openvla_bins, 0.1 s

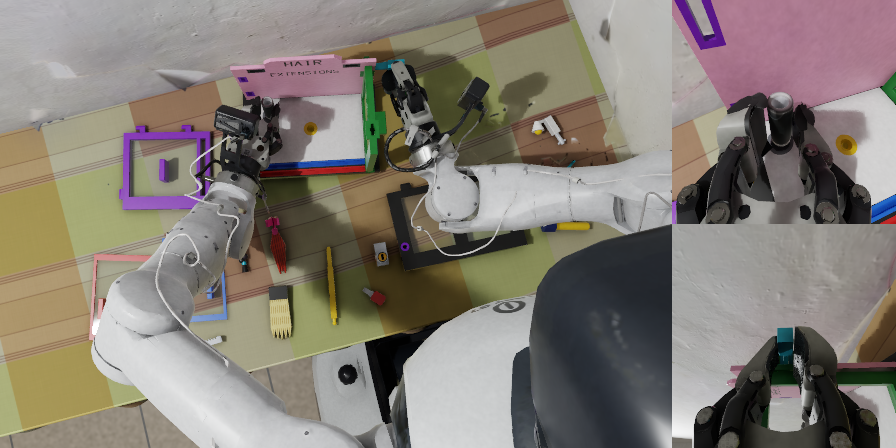R 104 -267 1068, -35 -93 8, 0 9 100, 13. L -124 -209 1129, 29 -90 33, 96 28 -6, 21. Camera 1185, -1 -8 -100

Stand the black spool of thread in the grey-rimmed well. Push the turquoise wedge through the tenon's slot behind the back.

127 128 128 128 128 128 0 128 128 128 128 128 128 0
